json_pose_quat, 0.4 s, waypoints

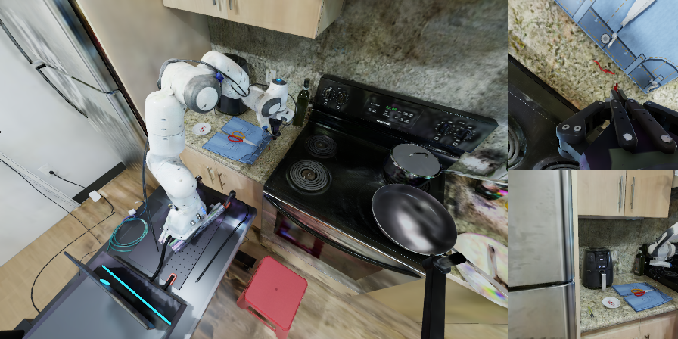R 549 -213 75, 2 0 -100, 79 61 1, 7. Camera -260 -488 881, 54 27 -80, 44 -90 -1
{"arm": {"position": [0.549, -0.213, 0.075], "rotation": [0.009, 0.444, 0.896, 0.003], "gripper": 0.007}}

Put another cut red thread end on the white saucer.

{"arm": {"position": [0.543, -0.211, 0.089], "rotation": [0.001, 0.441, 0.897, 0.000], "gripper": 0.000}}
